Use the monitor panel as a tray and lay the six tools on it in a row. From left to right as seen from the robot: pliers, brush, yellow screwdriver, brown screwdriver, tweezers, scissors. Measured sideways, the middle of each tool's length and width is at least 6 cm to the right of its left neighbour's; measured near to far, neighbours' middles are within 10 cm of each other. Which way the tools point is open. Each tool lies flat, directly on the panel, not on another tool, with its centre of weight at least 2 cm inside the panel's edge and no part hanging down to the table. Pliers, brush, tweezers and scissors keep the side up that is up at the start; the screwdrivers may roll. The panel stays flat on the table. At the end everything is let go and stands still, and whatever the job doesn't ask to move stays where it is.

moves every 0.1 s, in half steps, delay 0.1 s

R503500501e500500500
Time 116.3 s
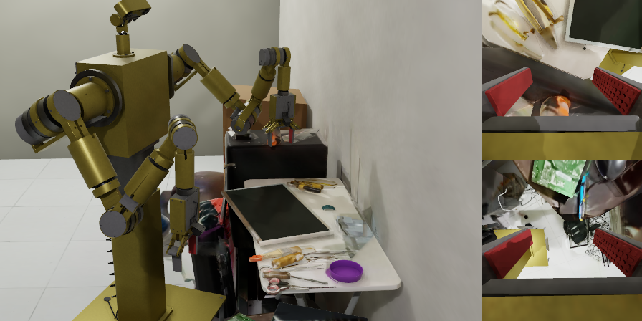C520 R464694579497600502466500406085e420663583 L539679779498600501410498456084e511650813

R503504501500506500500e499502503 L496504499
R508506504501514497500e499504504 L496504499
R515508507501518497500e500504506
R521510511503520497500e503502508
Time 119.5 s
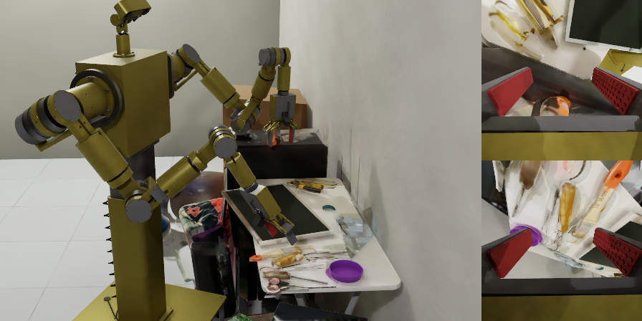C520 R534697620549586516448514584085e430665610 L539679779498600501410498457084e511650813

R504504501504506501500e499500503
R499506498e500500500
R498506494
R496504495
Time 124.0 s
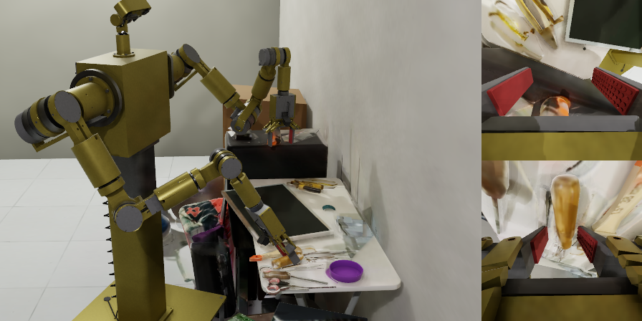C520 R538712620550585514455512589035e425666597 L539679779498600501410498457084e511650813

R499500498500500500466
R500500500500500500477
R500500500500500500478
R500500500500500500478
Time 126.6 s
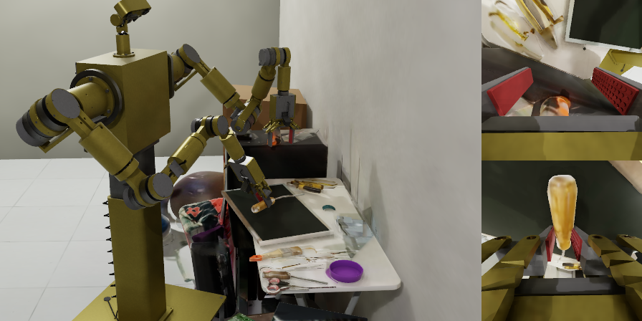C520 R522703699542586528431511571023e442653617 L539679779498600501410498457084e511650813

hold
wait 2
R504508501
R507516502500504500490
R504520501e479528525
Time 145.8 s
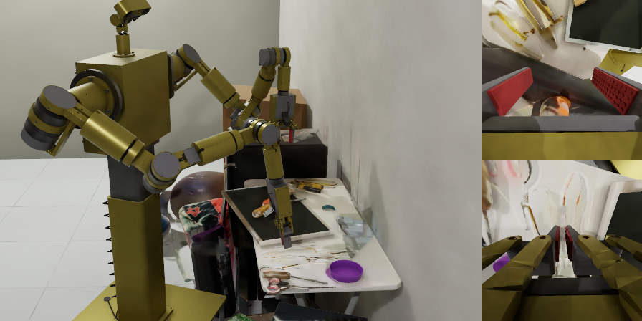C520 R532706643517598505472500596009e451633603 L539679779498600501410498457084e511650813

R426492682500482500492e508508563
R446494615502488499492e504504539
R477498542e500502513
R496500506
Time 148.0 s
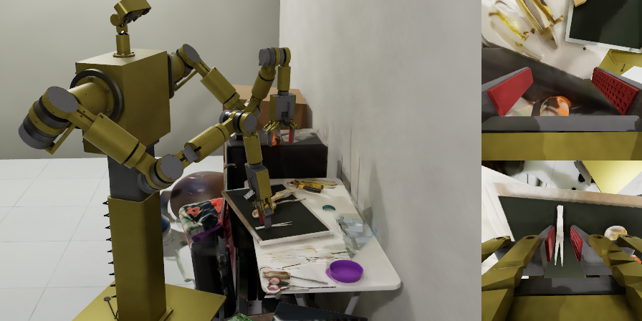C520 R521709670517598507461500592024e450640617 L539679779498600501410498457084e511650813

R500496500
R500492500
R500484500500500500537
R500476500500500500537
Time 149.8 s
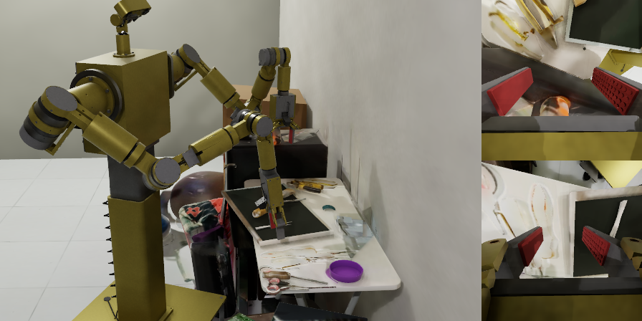C520 R530704633514599509482494598060e449639606 L539679779498600501410498457084e511650813

R495510317509530507500e481502443
R481512330510528505500e480502445
R472514353510524505500e480504452
R470512381510520505500e484498463
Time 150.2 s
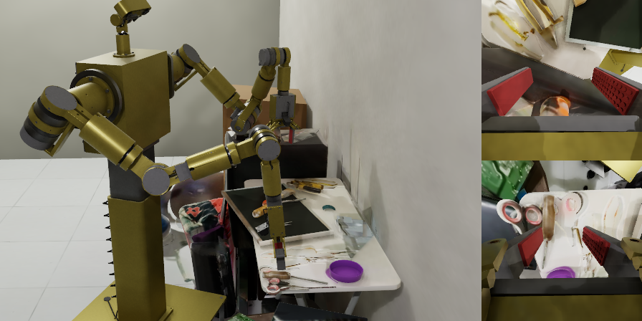C520 R527707597512598513502487599060e445640595 L539679779498600501410498457084e511650813

R474508416510516503500e488500472
R483506453504510501500e492500484
R494502483e495500493
hold
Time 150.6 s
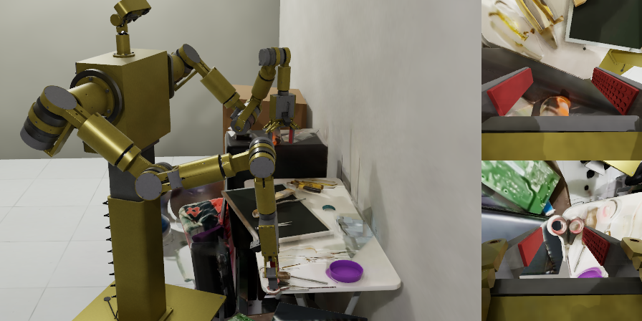C520 R523708585512598516510483598060e443640590 L539679779498600501410498457084e511650813

hold
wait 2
R500510500
R499520498500504500500
R497522499
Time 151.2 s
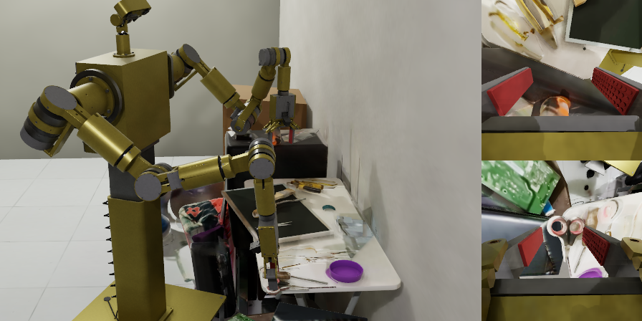C520 R523710585512598516511483598060e442641590 L539679779498600501410498457084e511650813

R498514501
R500512500
R500514500
R498512501
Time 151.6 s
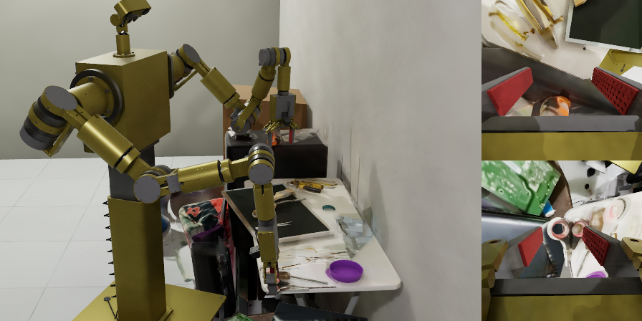C520 R523713585512598516512483598060e442642590 L539679779498600501410498457084e511650813

R499508504
R502506510
R504502511
R504500511
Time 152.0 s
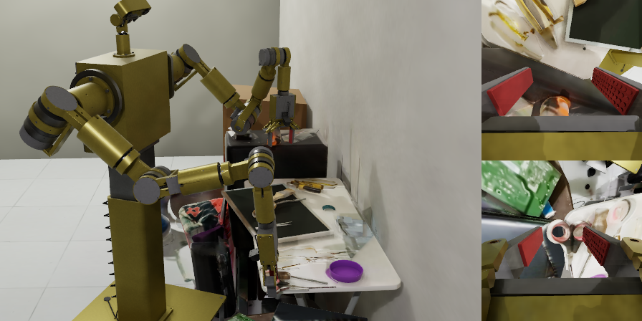C520 R523714586512598516512483598060e442643591 L539679779498600501410498457084e511650813

R503500509
R503500508e499496492
R503498508e499496492
R501500504
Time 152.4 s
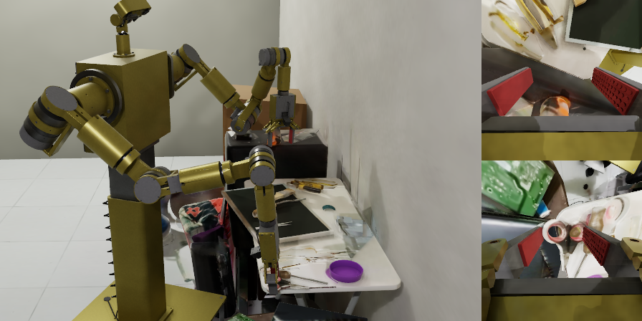C520 R524714588512598516511483598060e442643591 L539679779498600501410498457084e511650813

R502500506
R502500506
R502500506
R502500506
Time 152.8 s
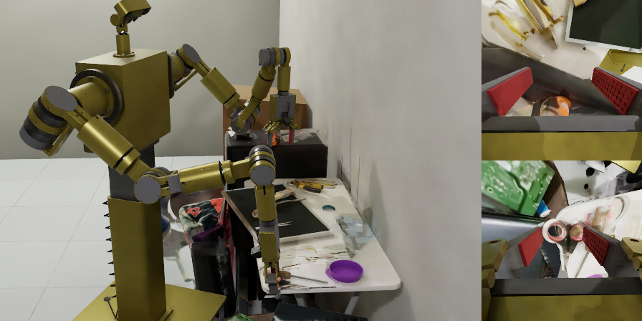C520 R524714589512598516512483598060e442643591 L539679779498600501410498457084e511650813

hold
R501500502496502501509
R501502502492502503509
R501502504492500501507e499502498
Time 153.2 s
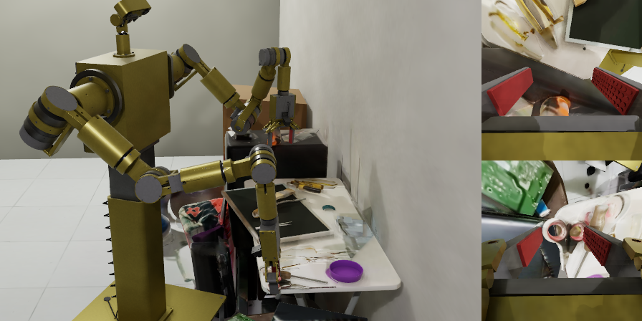C520 R525714589511599513513486598066e442643592 L539679779498600501410498457084e511650813

Re497502492
R498504501494498500510
R499504503490500502510
R501504502490500502508
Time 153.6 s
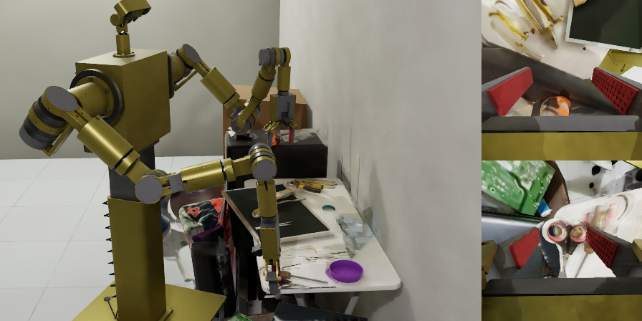C520 R524715589511599507513492599073e442644592 L539679779498600501410498457084e511650813

hold
R501502502492500501508
R501504502488500502508
R499504504492500501507
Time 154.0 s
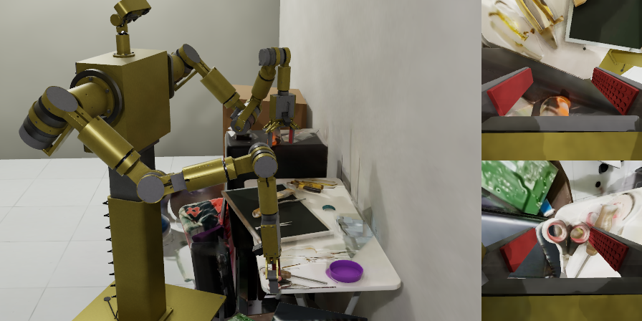C520 R525716590510599500512499599079e443644594 L539679779498600501410498457084e511650813

hold
Re500494487
Re502492487
R501500496
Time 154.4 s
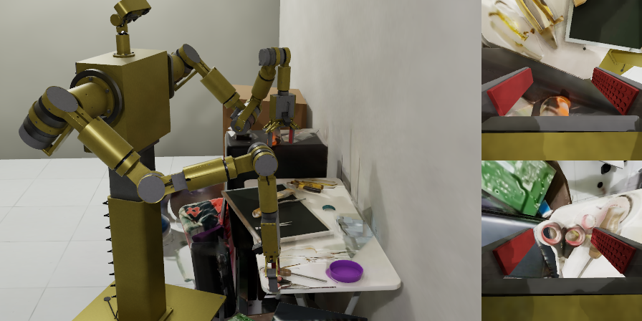C520 R524716591509600499513500599081e443644594 L539679779498600501410498457084e511650813

hold
hold
hold
hold
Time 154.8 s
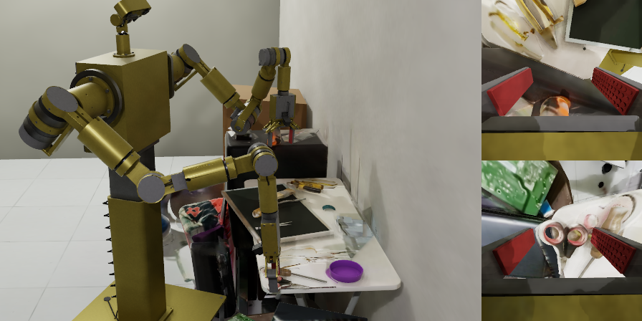C520 R524716591510600499512500599081e443644594 L539679779498600501410498457084e511650813

hold
hold
hold
R500498500501510502496
R502498499500520500500
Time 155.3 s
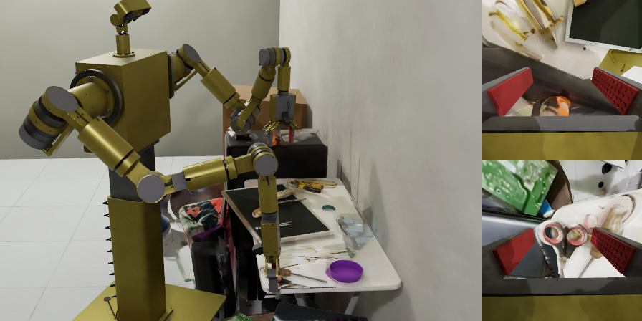C520 R524716590509600498516500599081e443644594 L539679779498600501410498457084e511650813

R504498501500512500460
R501500502500502500460
R500500500500500500460
R500502500500500500460
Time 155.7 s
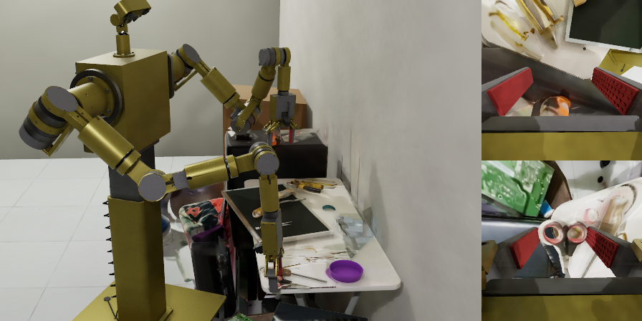C520 R525716590509600498522500598068e443643595 L539679779498600501410498457084e511650813

R500500500500500500460
R500488500
R500476500
R503472501
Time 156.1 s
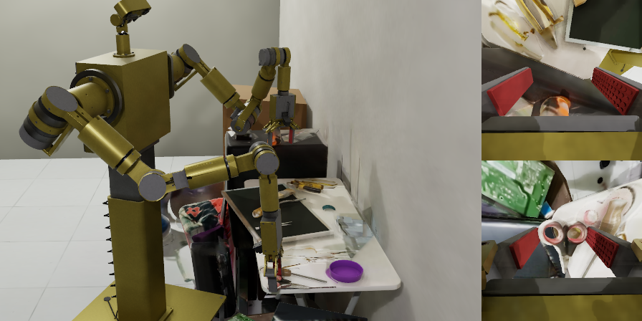C520 R525714590509600498521500598069e444643594 L539679779498600501410498457084e511650813

R503472501
R500472500e503486484
R500472500e502484482
R501472496
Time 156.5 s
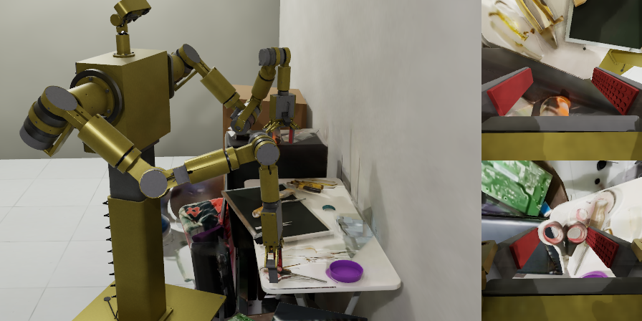C520 R525708591509600498521500598069e445640593 L539679779498600501410498457084e511650813

R502478499
R502490499
hold
hold
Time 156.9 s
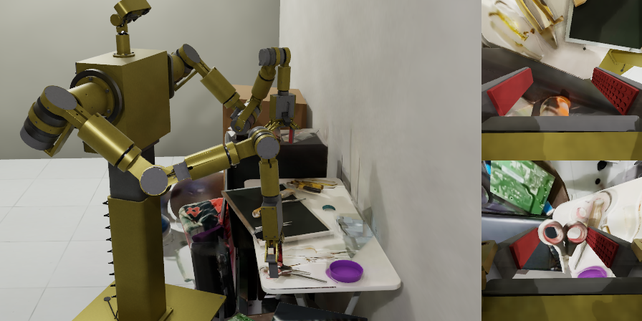C520 R525705590509600498521500598069e445639593 L539679779498600501410498457084e511650813

hold
R501502527500492500490e501504508
R503508595498476501490e507510531
R499510673498458501490e512516557
R485510722500446500490e515518576
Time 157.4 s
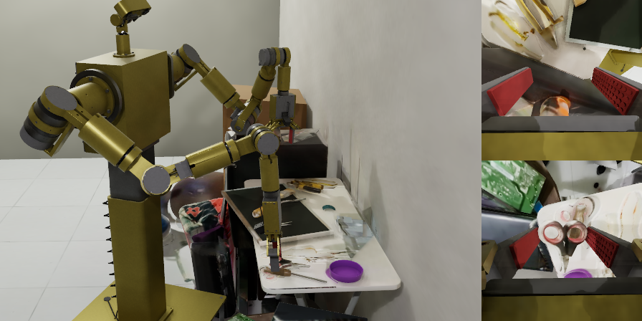C520 R525706610509600498504501600069e446640599 L539679779498600501410498457084e511650813

R466506729502444499490e512516579
R457502699502452499490e508510569
R467498625502470499490e504504545
R485500546500488500490e502502518
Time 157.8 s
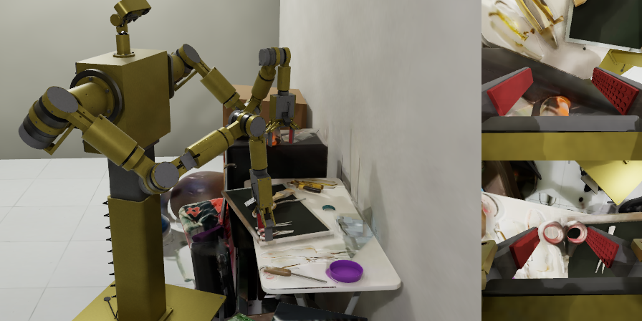C520 R518706651510599503470500595069e448642611 L539679779498600501410498457084e511650813

R498500507
hold
hold
hold
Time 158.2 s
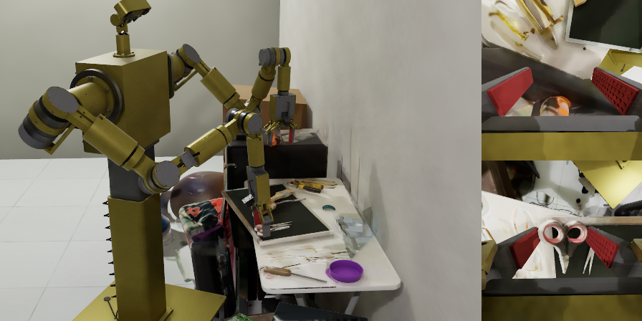C520 R517707652509600503469500595069e448643613 L539679779498600501410498457084e511650813

hold
R500508500
R502516499500504500490
R500518500
R498516501e501496485
R500512500e504492482
R501508496
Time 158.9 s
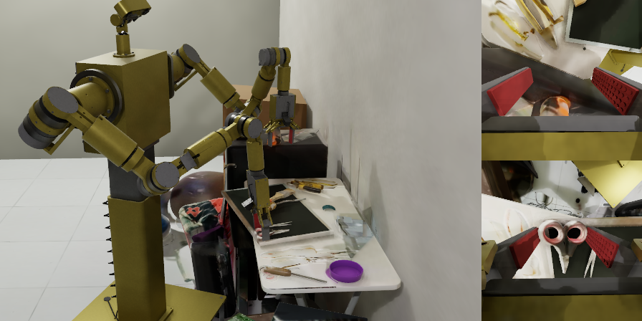C520 R517710652509600503471500596069e448643612 L539679779498600501410498457084e511650813

R499508498
R500504500500500500514
R500502500500500500514
R500500500500500500513
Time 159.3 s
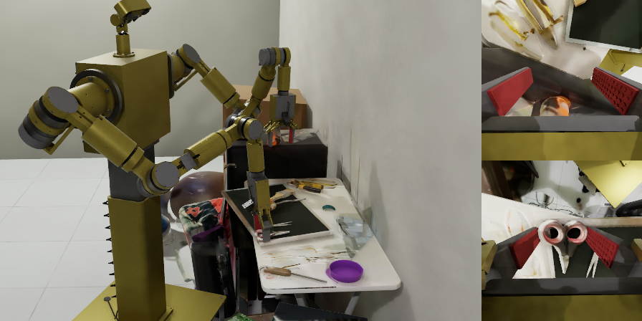C520 R518711652509600503471500596074e448643611 L539679779498600501410498457084e511650813

R500500500500500500508
hold
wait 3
R500488500
R500476500
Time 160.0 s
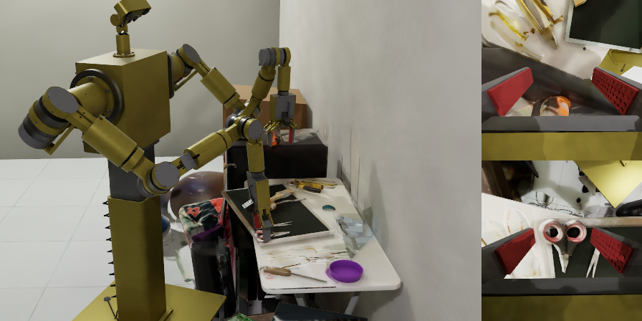C520 R517711652509600502471500596080e448642611 L539679779498600501410498457084e511650813

R500474500
R500478500500500500467
R500480500500500500467
R501490502500500500475e505486492
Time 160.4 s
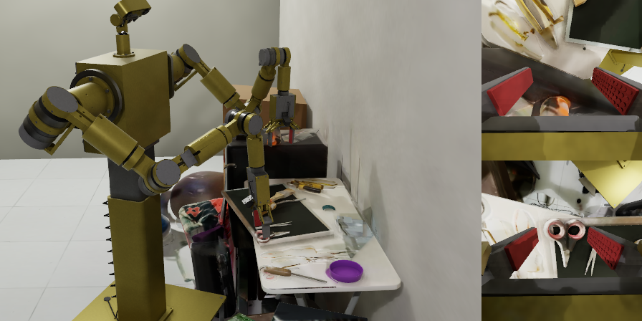C520 R517706651509600502471501596053e449641610 L539679779498600501410498457084e511650813

R503498501500500500494e504490492
R501498497500500500506
hold
hold
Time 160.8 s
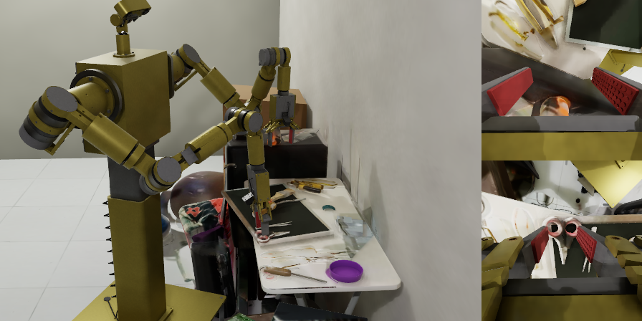C520 R517705652509600503471500596044e449640609 L539679779498600501410498457084e511650813

hold
R510500479501510496500e494510489
R531502423501532485500e476536464
R547500355502558476500e454560438
R542494310502570470500e440566428
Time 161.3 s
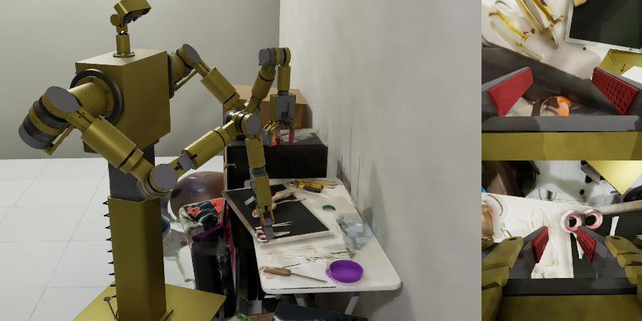C520 R524704635521598500496501600044e445645603 L539679779498600501410498457084e511650813

R524488308498566471500e437560433
R505490366498544482500e455538459
R498498448500516494500e481516483
R498502490
